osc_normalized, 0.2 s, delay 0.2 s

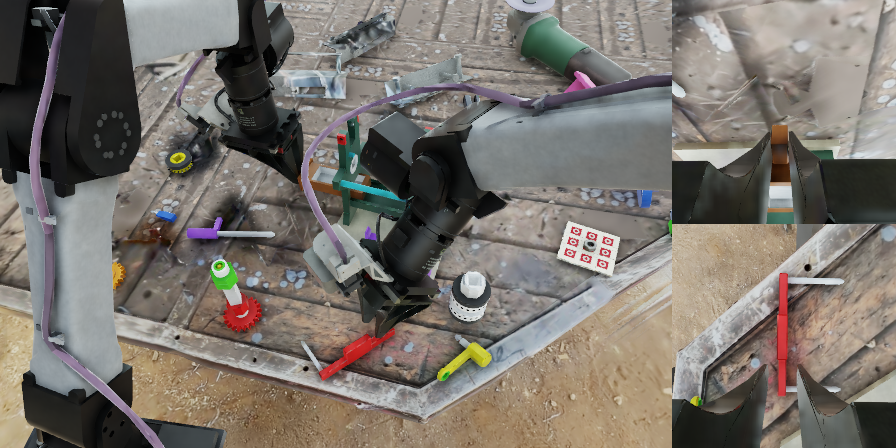R 169 34 54, -49 51 -71, 74 67 -2, 21. L 401 180 54, -1 -4 -100, 97 -26 0, 12. Camera -82 1 558, 61 15 -78, 15 -99 -8

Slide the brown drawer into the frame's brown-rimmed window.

[0.000, 0.000, 0.000, 0.000, 0.000, 0.000, 0.51, -0.007, -0.033, 0.002, -0.005, -0.003, -0.001, 1.00]
